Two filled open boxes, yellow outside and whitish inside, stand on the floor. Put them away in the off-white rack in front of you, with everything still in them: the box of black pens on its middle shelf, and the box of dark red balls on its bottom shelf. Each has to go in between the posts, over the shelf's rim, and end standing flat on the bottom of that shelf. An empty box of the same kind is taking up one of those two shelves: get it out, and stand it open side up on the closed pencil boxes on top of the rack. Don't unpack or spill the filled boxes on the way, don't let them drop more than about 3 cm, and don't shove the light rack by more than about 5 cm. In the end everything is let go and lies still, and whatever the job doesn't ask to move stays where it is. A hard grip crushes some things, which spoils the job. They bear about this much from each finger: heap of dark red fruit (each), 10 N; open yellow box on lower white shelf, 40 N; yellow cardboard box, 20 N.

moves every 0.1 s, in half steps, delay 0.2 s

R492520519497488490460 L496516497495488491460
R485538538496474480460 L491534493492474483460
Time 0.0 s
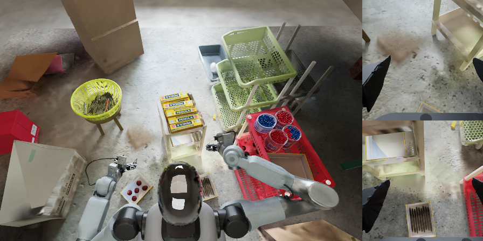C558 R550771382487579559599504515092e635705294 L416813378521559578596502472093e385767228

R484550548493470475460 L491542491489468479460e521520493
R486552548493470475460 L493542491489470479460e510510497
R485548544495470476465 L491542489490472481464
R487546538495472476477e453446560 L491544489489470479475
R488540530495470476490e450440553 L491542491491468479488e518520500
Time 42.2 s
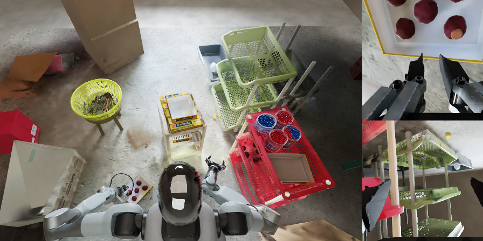C558 R566845388535548580410493544090e612787275 L399890345516590540416533457019e363747267

Re485514476 L504500500517596542500
L506500499517596540500
L506500497517596540500
L477512493516562516500
L456522489511528493500
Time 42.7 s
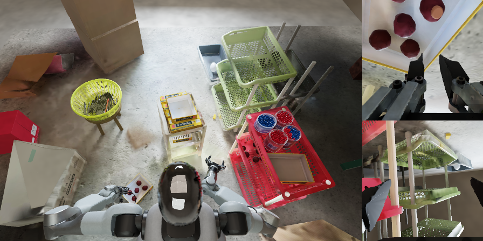C558 R566845388535548580410493544090e611788273 L399890345516590541411495545019e363746269

Re488510481 L432532484507514493500e505518489
Re485512480 L458522489504506498500e505516489
L469516494501504496500
L476512499503506494500
L466514498505506495500
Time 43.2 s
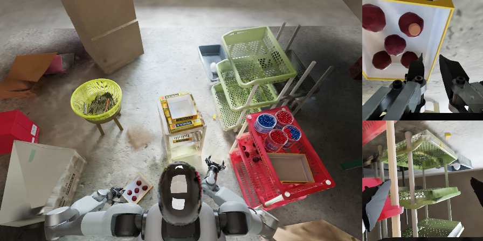C558 R566845387535548580410493544090e609789271 L392895342529585543419497559019e363748268

L473510497504506498500
Re488510483 L477510497502504498500
Re486510482 L484508498
L488508498502502498500
L490506497
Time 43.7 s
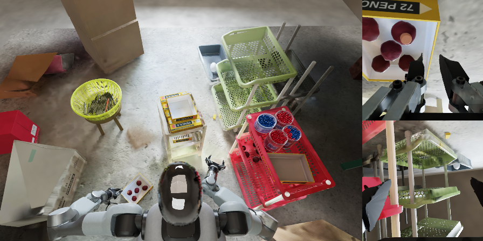C558 R566845388535548580410493544090e608790269 L385897342533583544422498562019e364751268

L490506497502502498500
L492506499502504498500
L492506499
Re490508487 L494504499
Re491506489
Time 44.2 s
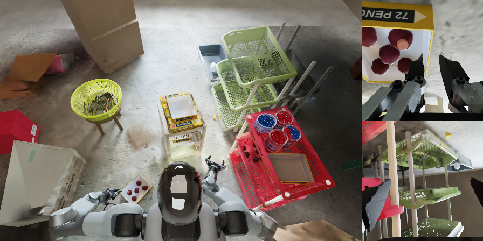C558 R566844388536548580410493544090e608791268 L383898342536582545423499564019e365753268

hold
L504500500
L504500500
hold
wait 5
L507524507
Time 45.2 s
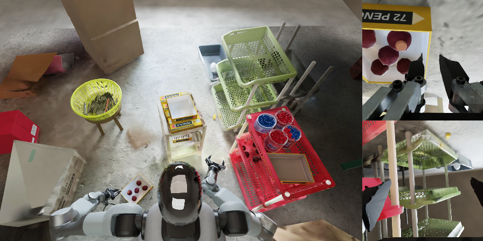C558 R566845388535548580410493544090e607791267 L383898342536582545423499564019e366755269

L512542513
L509540511
L497532510
L495528511
L501526508
L499520504502500500500
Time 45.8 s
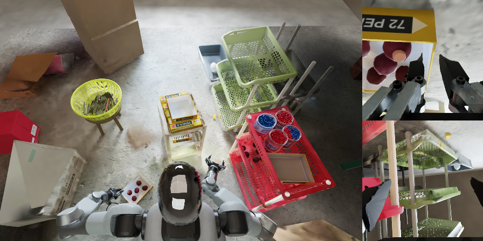C558 R566845388535548580410493544090e607791267 L386907345536582545423499564019e369762270

L497510504
L494510503
L497512504
L500514504
L500514502
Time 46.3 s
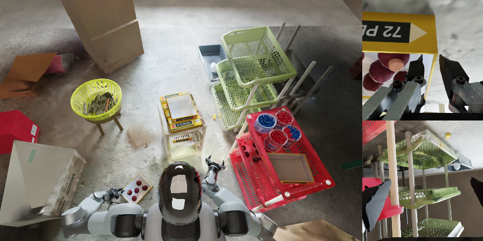C558 R566845388535548580410493544090e607791267 L387911346537581545423499564018e371767271

L499512504
L496508502500498500487
L494502501500498500487
L494500501500500500491
L496500500
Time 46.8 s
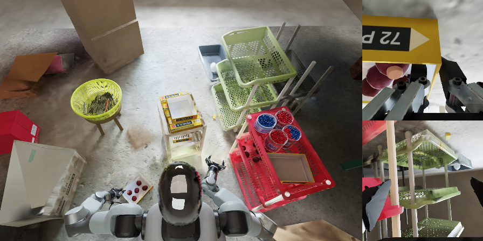C558 R566845388535548580410493544090e607791267 L388913346537581545423499564006e373769272

L496500500
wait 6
L500500500500500502496
hold
hold
L500500500500500500505
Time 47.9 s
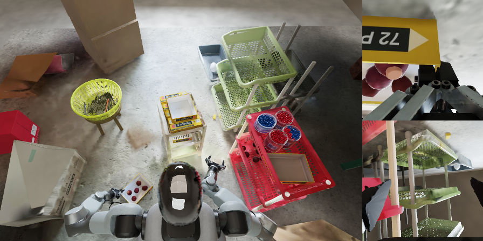C558 R566844388535548580410493544090e607791267 L387913346536581545423498564002e372768272

hold
L500464500
L500430500
L511414505
L533418508501498496500
L535452504
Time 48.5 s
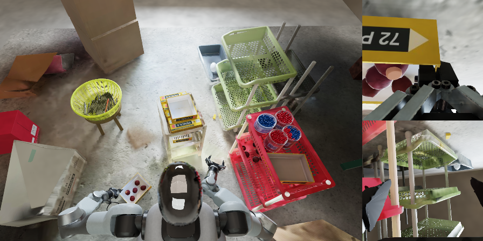C558 R566844388535548580410493544090e607791267 L385903346534582545423497564002e368761270

L521482503
L508498503
L504498503
L504498503
L504498503
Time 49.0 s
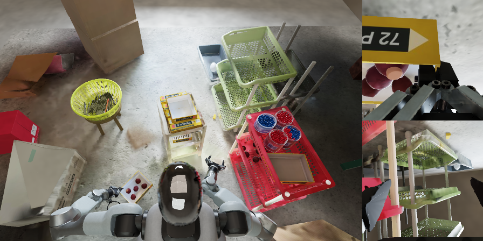C558 R566844388535548580410493544090e607791267 L389897346536582545422499563002e365753269

L502498504
L502498504
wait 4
L528482501500496500500
L556464499500494500500
L582464498500494498500
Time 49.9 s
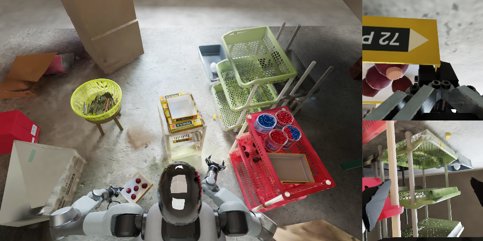C558 R566844388535548580410493544090e607791267 L390896346534582546421498561002e365752269

L584476496500494498500
L584480496500494498500
L578482496500492498500
L580482498500492498500
L581484500500492498500
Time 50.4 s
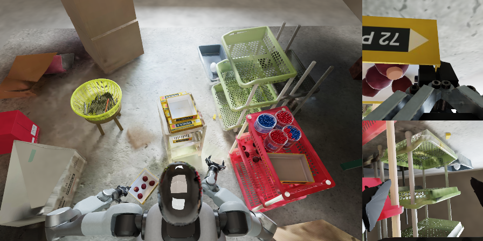C558 R566844388535548580410493544090e607791267 L408889347531582549417498555002e364749268

L583482502500492498500
L581482504500492498500
L581482504500494498500
L579482506500494498500
L578482510502494498500
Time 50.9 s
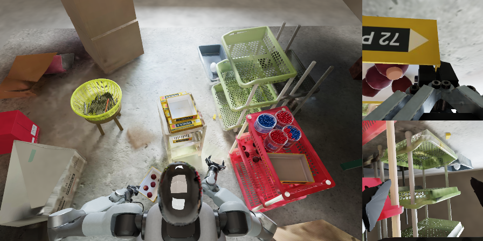C558 R566844388535548580410493544090e607791267 L426886347526582551413498549002e365753267

L578480514502494498500
L549488508
L550488510500498498500e515530494
L554490513500496502500
L581482516502496498500
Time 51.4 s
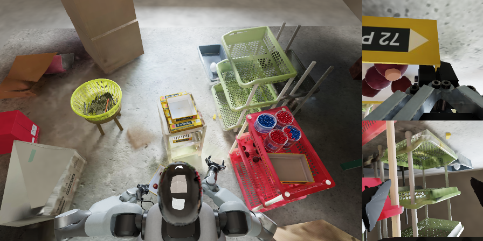C558 R566844388535548580410493544090e607791267 L440883350524582552410498544002e369762267

L577482521
L572484527502496498500
L568488526
L564490532500496498500
L560492543502496500500
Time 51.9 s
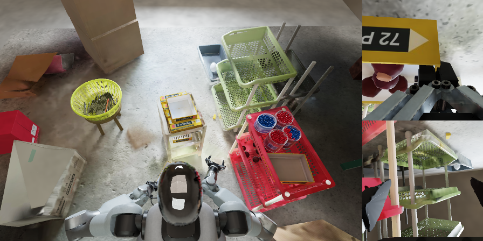C558 R566844388535548580410493544090e607791267 L459880355523581554409499541002e376774268

L552492546502496500500
L542498549502494500500
L537500558502492500500
L536500560504492500500
L534500562504490500500
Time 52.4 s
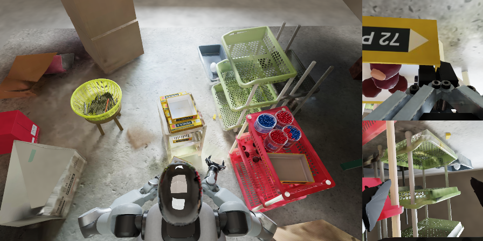C558 R566844388535548580410493544090e607791267 L472879366521581555407499536002e387786274

L534502562502486500500e548534542
L531500557504488500500e542526543
L533500554506482499500
L537506552504474500500
L531502538502482500500
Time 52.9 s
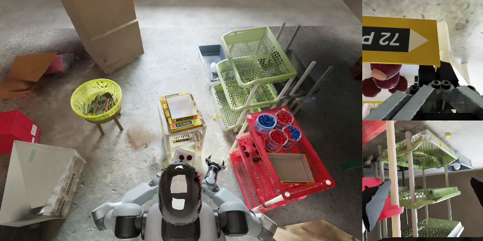C558 R566844388535548580410493544090e607791267 L480878381513578561403498524002e400796282

L524500545504476500500
L523504556506466501500
L529500537504478500500e560520525
L515504540504478501500e552512532
L509506559506470503500
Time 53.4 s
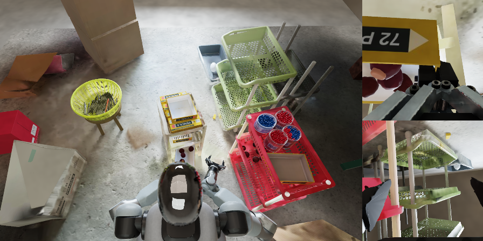C558 R566844388535548580410493544090e607791267 L489878392501576565400500501002e419804286

L522502544506480499500
L510502545504480501500
L503506558504474503500
L515500573506478501500e559486571
L501506570504484501500e535478574
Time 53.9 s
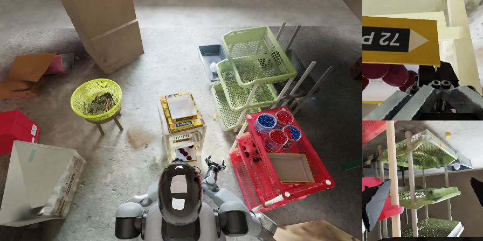C558 R566844388535548580410493544090e607791267 L492878405485573567402500479002e433805295

L485508570502492504500
L490508568
L485528542495496505500
L480548521489492505500e526476549
L486560504484490504500e526474549
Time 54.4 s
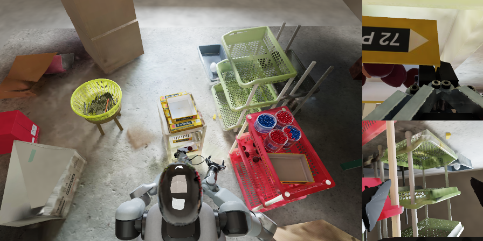C558 R566844388535548580410493544090e607791267 L491880421479572566404499471002e443801309

L483550510489492505500
L489532507493496505500
L492530501494500501500
L495526505494502499500
L496524502494502497500
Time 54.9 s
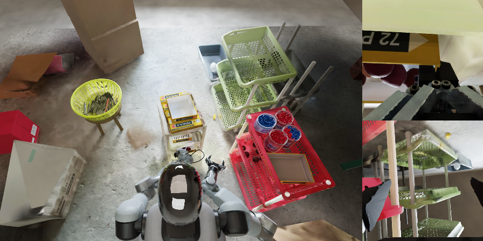C558 R566844388535548580410493544090e607791267 L489892421475578557406495465002e449797318

L495516507
L496512502498500500500
L496512502496502500500
L499508506
L498512502498502498500
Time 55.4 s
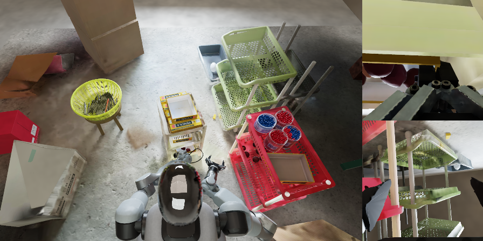C558 R566844388535548580410493544090e607791267 L489897421477581553406496466002e449794322

L498514502498502498500
L497510504
L495504505
L496500502
hold
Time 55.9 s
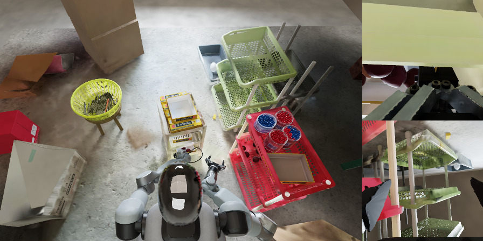C558 R566844388535548580410493544090e607791267 L489899421479583552406497467002e449792324

hold
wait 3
L498500502498500500514
L498500502498500500512
L498500502500500500509
L500504496
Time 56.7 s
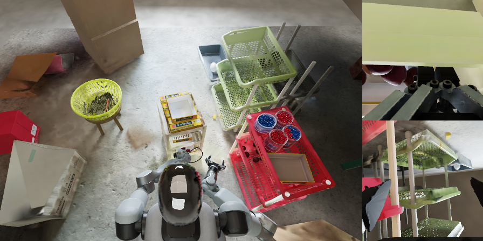C558 R566844388535548580410493544090e607791267 L489899422479583552406497467010e449792325

L500504496
hold
hold
L504474487
L509448473
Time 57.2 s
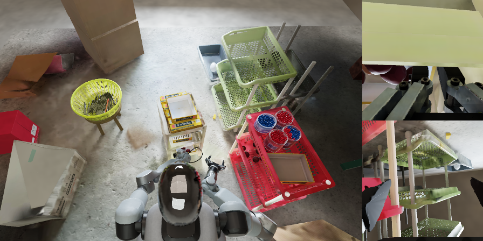C558 R566844388535548580410493544090e607791267 L489900421479583552406497467012e447792325

L521436461
L531436454501504496500
L535438437501506496500
L537440423503508496500
L544440414503510496540
